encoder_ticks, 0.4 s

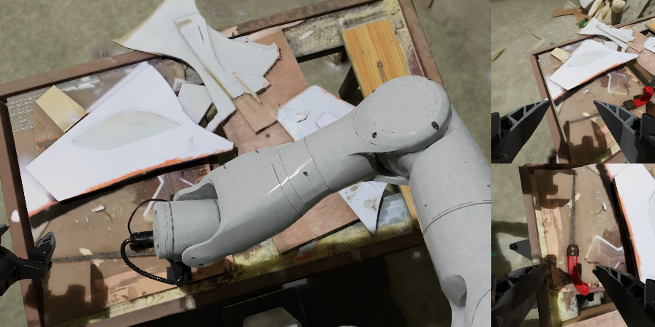R joints -25 -81 -19 -99 93 54 -32, 230 123 120, 3 23 -97, 98 -18 -1, 77. L joints 72 13 -22 -117 -75 4 0, 309 355 187, 52 -24 -82, -42 -91 0, 73. Camera 142 17 1100, 20 -5 -98, -27 -96 0
1758,1123,1834,919,3106,2661,1688,77,2870,2201,1796,712,1197,2096,2050,73

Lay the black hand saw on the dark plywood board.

1776,1123,1823,911,3114,2656,1687,79,2870,2201,1796,712,1197,2096,2050,73
